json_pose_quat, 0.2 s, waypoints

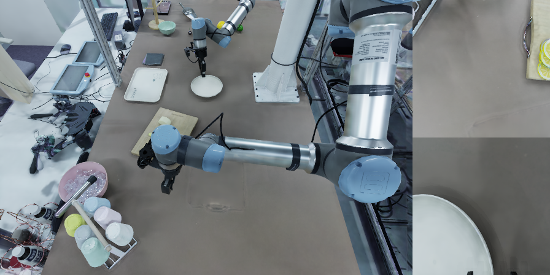R 451 -79 34, -9 34 -94, 23 -91 -35, 42. L 518 742 226, 6 -12 -99, -23 -97 10, 88. Camera 380 1120 1014, 3 -58 -81, -100 -4 0
{"right": {"position": [0.451, -0.079, 0.034], "rotation": [0.179, -0.976, -0.124, 0.023], "gripper": 0.042}, "left": {"position": [0.518, 0.742, 0.226], "rotation": [0.057, 0.991, -0.112, 0.038], "gripper": 0.088}}

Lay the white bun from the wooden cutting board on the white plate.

{"right": {"position": [0.451, -0.079, 0.047], "gripper": 0.082}}
